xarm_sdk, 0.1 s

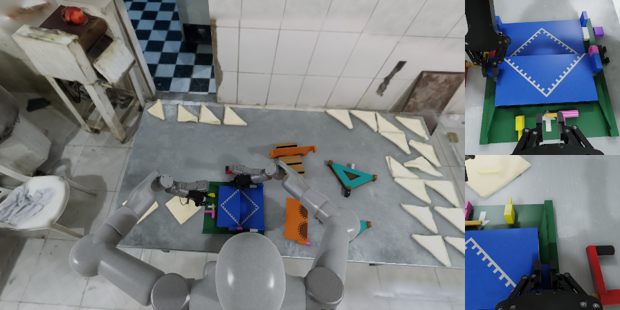R 500 36 50, 5 76 -65, 100 -4 3, 12. L 394 155 108, -4 -70 -72, -100 4 1, 20. Camera 14 45 1227, 49 -1 -87, -1 -100 0
right.set_servo_cartesian([499.8, 36.4, 50.1, 177.2, -49.3, 89.6])
right.set_gripper_position(145)
left.set_servo_cartesian([393.6, 155.0, 108.4, 179.0, -44.1, -91.8])
left.set_gripper_position(237)

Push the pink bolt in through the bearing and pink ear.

right.set_servo_cartesian([499.2, 38.1, 44.0, 178.1, -49.0, 89.2])
right.set_gripper_position(0)
left.set_servo_cartesian([393.4, 154.8, 108.2, 179.0, -44.1, -91.7])
left.set_gripper_position(248)
